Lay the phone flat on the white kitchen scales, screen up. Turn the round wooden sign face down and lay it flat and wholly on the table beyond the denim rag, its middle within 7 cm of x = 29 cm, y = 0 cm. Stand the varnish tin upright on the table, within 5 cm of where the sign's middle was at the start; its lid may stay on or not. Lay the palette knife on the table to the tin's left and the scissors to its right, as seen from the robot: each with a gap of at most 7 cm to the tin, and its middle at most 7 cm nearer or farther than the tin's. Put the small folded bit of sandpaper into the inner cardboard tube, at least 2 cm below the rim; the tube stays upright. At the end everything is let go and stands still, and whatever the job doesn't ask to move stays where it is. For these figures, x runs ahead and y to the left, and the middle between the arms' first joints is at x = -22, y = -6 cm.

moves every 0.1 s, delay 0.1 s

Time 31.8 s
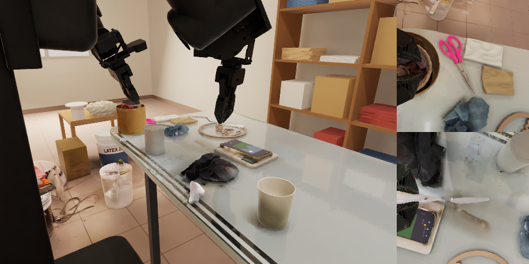C519 R509556453487599506543501590013e500486367 L433553507521588542563521425018e369454537

R453497555501462500490 L498472494
R451498554500463500490 L497467494
R448503547500466499490 L498471495
R442508540501468500490e499491554 L499477495
R440518523501474500490e495495539 L500488498
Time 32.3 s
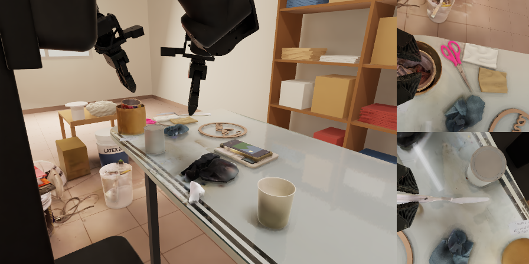C519 R482558476485599497481500598013e501486390 L431540504521588542563521425018e366451537

R445524509500480499490 L501495500
R456534499500487500490
R468539496500492500490
R484539493499497500490
R490535495
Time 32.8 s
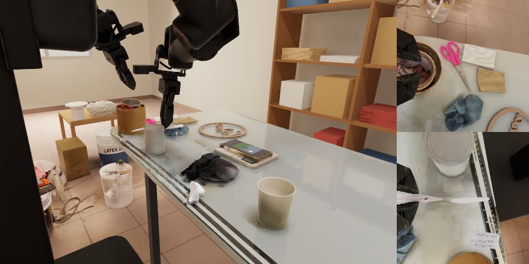C519 R463574477487599495460499592013e496487400 L431539504521588542563521425018e366450537

R497525497
R498517498
R499508500
R499503500e502497503
Re503497503
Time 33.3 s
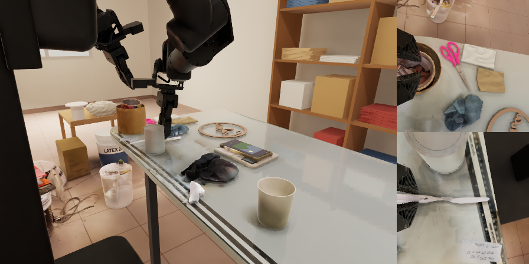C519 R462581475487599494461500592013e494488401 L431539504521588542563521425018e366450537

R501500501
hold
hold
R500500501500500500515 L501501503497504500507
R500499501500500500515 L502501507494507499507
R500500501500500500513 L504499514494509499515
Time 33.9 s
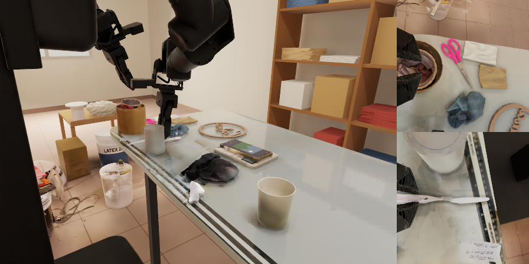C519 R463581476487599495460500592021e494488402 L431540504523590536558517421022e362447537

R500500500500500500506 L505499516493511499512
R501489501 L506499516495509498514
R502479501 L505499517497505499509
R509470512 L503500508498503500506
R516468520 L502499506
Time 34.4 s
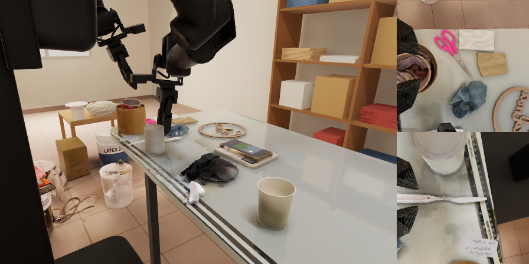C519 R463575476487599494460501592027e496486402 L433540509529593524547508412039e352438534

R517472522
R513479518
R507490508e506491508
R503496504e505494504
hold
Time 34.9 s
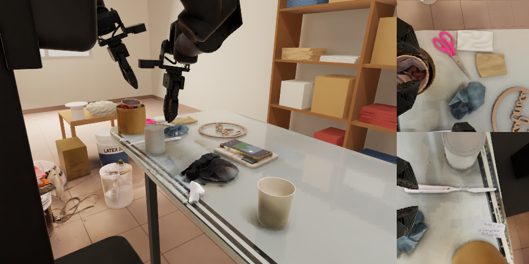C519 R468566483487599494460500592027e499482406 L433540509529593524547508412039e352438534

hold
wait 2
R508491498500502500500 L507507507499505502500
R516482495500505500500 L513513514499511505500
R532468492500509500500 L525519526500518507500
R541460488500512500500 L532524531499524509500
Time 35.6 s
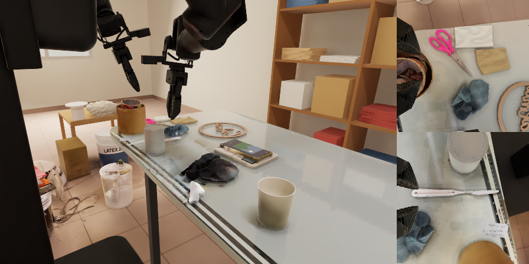C519 R474560481486599494466501594027e504480401 L437546513525595517531508405039e360439537

R555463482501515499500 L537526538499526510496
R561470475501517499500e530480461 L538527539499527511500
R566480468500519499500e528478457 L532531533499527511495
R568485466500518498500 L526535526499526511500
R567489464500519499500 L510543512499525512500e551519494
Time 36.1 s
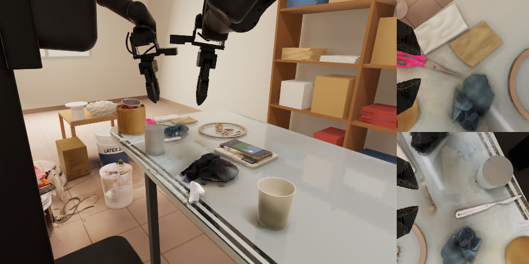C519 R503546469486599499495500600027e515473384 L452561528511599503481505402035e387443542

R566490464500519500500 L501548502499525512500e544523490
R565490463500519500500 L495545493498516509500
R566491462499519499500 L495538494499508504500
R561492465499518499500 L495527498499503502500
R555493469500516499500 L495519497
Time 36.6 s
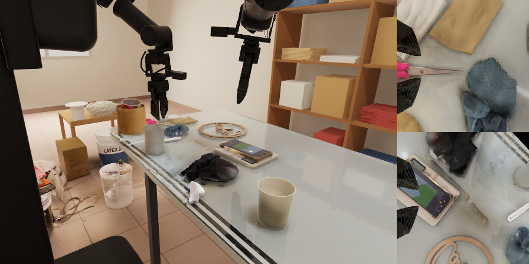C519 R534541452486599504527500596027e520466369 L452580529500600500457500410035e403450539

R540495477500512500500 L499509498
R528496483500508500500 L499504497
R514498492500504500500 L500501498
R506499497 L500501498
hold
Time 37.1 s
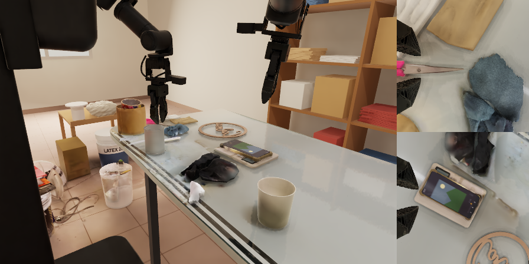C519 R546540446487599506539500592027e521462363 L452582529500600500457500410035e405452538

hold
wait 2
L500500499500500500466
L499500498500500500465
L498499498500500500473
L497501499501500500488
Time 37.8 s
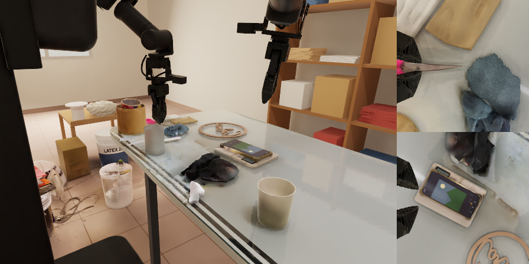C519 R546540446487599506539500592027e521462364 L453581529500600500457500410013e405452538

L497501499500500500488
L497501499500500500488
L500491501
L502482503
L513471505
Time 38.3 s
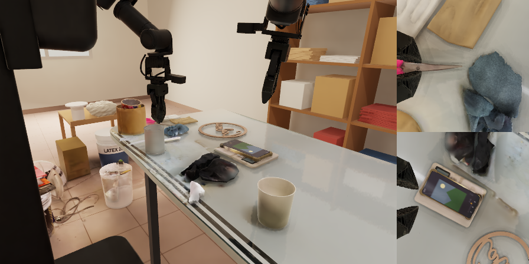C519 R546540446487599506539500592027e521462364 L452579529500600500457500410013e404450539

L521465504
L522469503
L517477502
L508488500
L504494500
